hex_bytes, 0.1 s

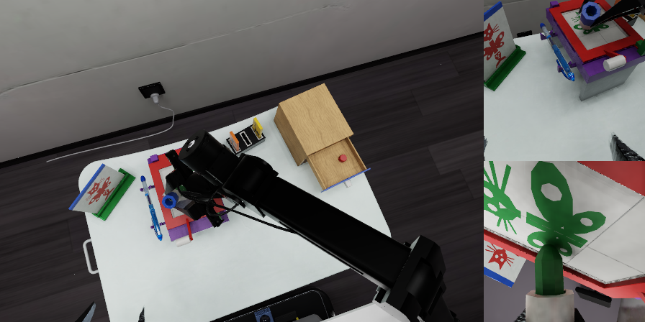R -137 638 71, -70 70 -15, 52 36 -77, 28. L -212 590 -134, 9 57 82, 99 0 -11, 86. Camera 807, 1 97 23, 100 -1 0

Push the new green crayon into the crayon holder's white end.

85082C7AC7FE807809D0A800800800800800800015
